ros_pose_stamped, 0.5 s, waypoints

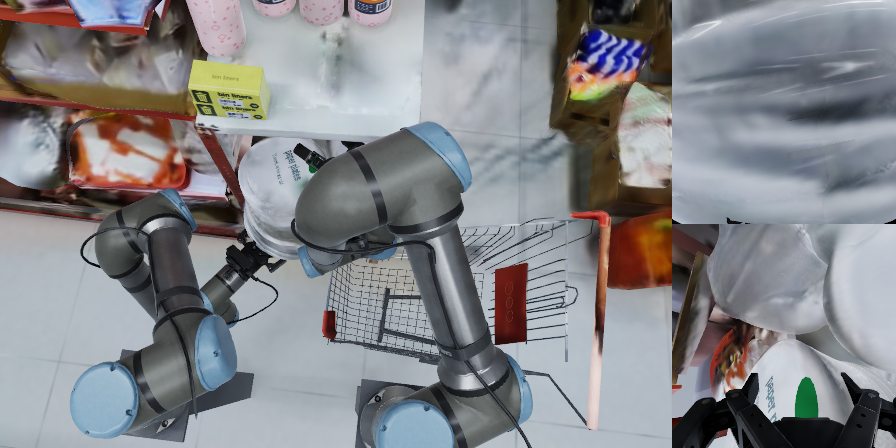R 591 11 -238, 56 55 -62, -11 -68 -72, 88. L 457 92 -486, 80 -59 -9, -59 -81 1, 88. Camera 88 -114 893, 28 3 -96, 12 -99 0
right_pose: {position: {x: 0.5914, y: 0.0113, z: -0.2381}, orientation: {x: -0.884, y: 0.166, z: -0.249, w: 0.360}}
right_gripper: {position: 0.0876}
left_pose: {position: {x: 0.4570, y: 0.0920, z: -0.4855}, orientation: {x: 0.702, y: -0.227, z: 0.641, w: 0.212}}
left_gripper: {position: 0.0876}

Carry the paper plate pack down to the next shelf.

right_pose: {position: {x: 0.5936, y: 0.0096, z: -0.2541}, orientation: {x: -0.881, y: 0.169, z: -0.251, w: 0.363}}
left_pose: {position: {x: 0.4592, y: 0.0902, z: -0.5015}, orientation: {x: 0.702, y: -0.229, z: 0.640, w: 0.214}}
